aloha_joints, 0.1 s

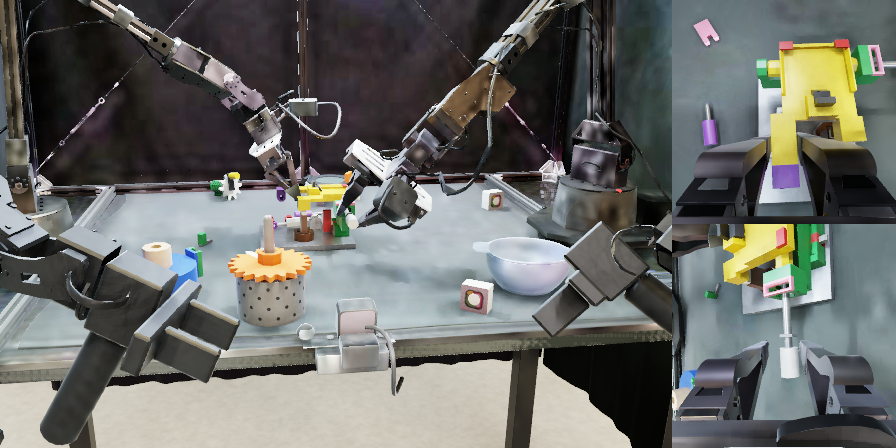R joints 24 11 30 -62 39 -10, -58 -39 81, 37 58 -73, -3 -78 -63, 27. L joints 16 5 30 -22 26 34, 89 43 79, -2 -53 -85, -100 2 1, 16. Camera -1022 106 369, 95 -11 -30, -12 -99 0
[0.276, 0.081, 0.529, -0.381, 0.455, 0.590, 0.26, 0.412, 0.187, 0.528, -1.088, 0.689, -0.168, 0.44]

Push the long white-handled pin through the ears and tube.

[0.276, 0.081, 0.529, -0.381, 0.455, 0.590, 0.00, 0.425, 0.195, 0.517, -1.080, 0.693, -0.166, 0.45]
